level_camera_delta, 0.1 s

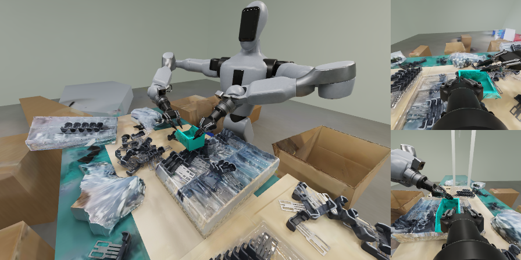R -83 349 630, 50 38 -78, -84 -1 -55, 28. L -6 369 566, -69 56 -45, -55 0 84, 2. Camera 582, 0 50 87, 100 0 0

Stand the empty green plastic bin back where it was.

R508518490500500499501 L500500500500500500498
